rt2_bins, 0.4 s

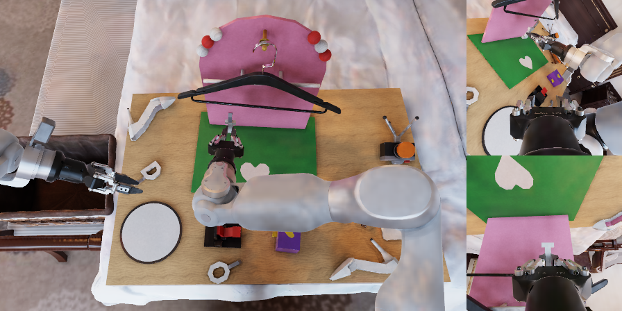R 610 117 263, 88 3 -47, -3 100 2, 13. L 386 312 330, 6 -79 -61, -57 -53 63, 51. Camera 167 26 1077, 40 8 -91, 14 -99 -2

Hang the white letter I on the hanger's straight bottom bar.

0 144 129 127 128 127 129 255 128 128 128 128 128 128 125
